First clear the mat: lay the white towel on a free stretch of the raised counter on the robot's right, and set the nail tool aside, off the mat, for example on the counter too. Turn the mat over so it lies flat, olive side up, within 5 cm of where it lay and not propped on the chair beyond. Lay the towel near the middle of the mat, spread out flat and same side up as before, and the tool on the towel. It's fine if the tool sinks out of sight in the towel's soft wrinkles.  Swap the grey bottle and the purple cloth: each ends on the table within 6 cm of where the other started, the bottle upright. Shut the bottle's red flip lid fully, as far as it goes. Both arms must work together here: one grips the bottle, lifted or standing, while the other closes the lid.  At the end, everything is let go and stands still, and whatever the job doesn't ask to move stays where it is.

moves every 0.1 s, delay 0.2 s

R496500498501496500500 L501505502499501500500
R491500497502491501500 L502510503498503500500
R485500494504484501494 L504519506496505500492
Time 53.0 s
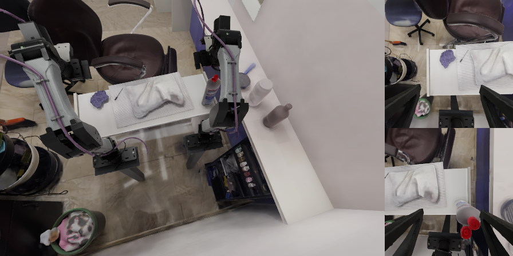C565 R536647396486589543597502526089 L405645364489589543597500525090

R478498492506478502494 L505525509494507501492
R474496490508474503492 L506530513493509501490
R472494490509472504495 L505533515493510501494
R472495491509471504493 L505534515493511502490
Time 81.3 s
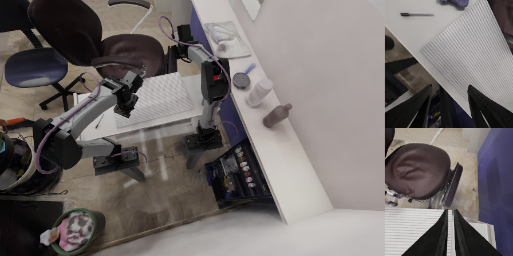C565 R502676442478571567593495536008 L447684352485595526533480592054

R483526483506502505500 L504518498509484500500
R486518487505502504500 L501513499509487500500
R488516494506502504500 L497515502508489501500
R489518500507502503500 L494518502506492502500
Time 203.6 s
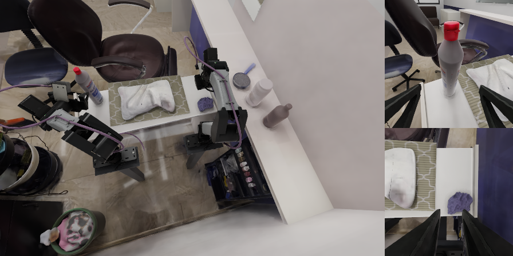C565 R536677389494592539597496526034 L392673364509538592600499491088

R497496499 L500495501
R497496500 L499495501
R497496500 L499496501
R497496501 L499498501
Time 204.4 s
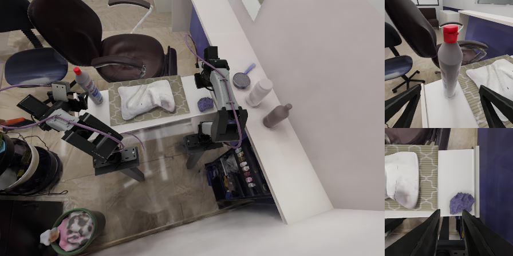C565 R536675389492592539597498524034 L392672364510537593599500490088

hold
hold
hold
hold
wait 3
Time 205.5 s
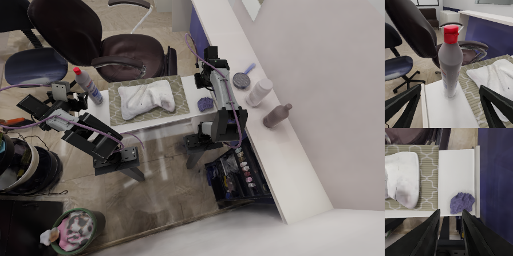C565 R535675389492592539597499524034 L392672364509536593599500490088

done
